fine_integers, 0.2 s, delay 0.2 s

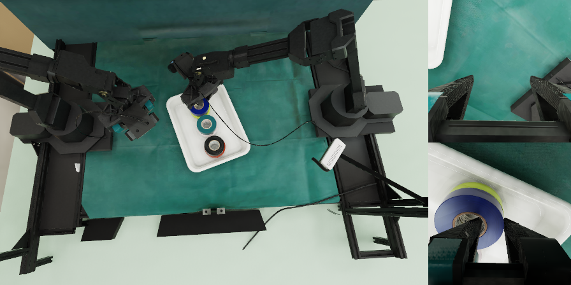R 65 10 44, 0 0 -100, 62 -79 0, 24. L -35 218 145, -1 1 -100, -61 79 1, 67. Camera -315 -11 807, 28 -1 -96, -6 -100 -1
6528,1040,4407,29690,10221,-14,2435,-3461,21778,14470,10074,-29722,-179,6683

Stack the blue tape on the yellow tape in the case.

6550,1021,4394,29672,10193,-14,4182,-3460,21778,14479,10079,-29705,-183,6678
